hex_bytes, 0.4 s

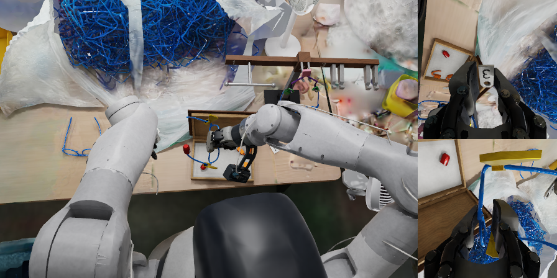R 11 934 319, -64 77 4, -77 -64 -1, 17. L -170 903 330, -6 97 24, -56 -23 80, 20. Camera 1144, 0 94 34, 100 0 0

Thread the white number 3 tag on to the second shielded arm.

800800800800800800FFF6A57876337557C37E7FFF
